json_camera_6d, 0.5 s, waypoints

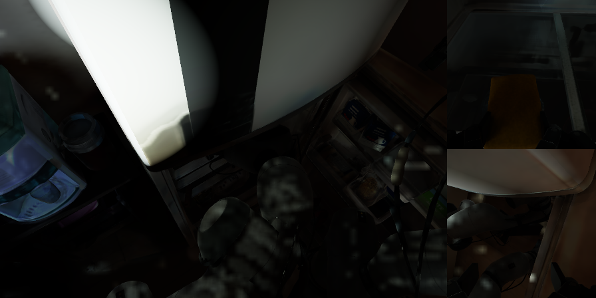R 405 -162 558, -56 67 49, 48 -22 85, 89. L -39 -23 1029, -44 -17 88, 80 -52 30, 63. Camera 906, 0 -49 -87
{"right": {"position": [0.405, -0.162, 0.558], "rotation": [-0.674, -0.712, 0.194, 0.477, -0.221, 0.850], "gripper": 0.089}, "left": {"position": [-0.039, -0.023, 1.029], "rotation": [-0.409, -0.838, -0.361, 0.801, -0.520, 0.298], "gripper": 0.063}}

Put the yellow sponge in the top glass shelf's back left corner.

{"right": {"position": [0.405, -0.162, 0.558], "rotation": [-0.676, -0.711, 0.194, 0.476, -0.221, 0.851], "gripper": 0.089}, "left": {"position": [-0.148, -0.088, 1.060], "rotation": [-0.250, -0.809, -0.532, 0.870, -0.428, 0.243], "gripper": 0.023}}
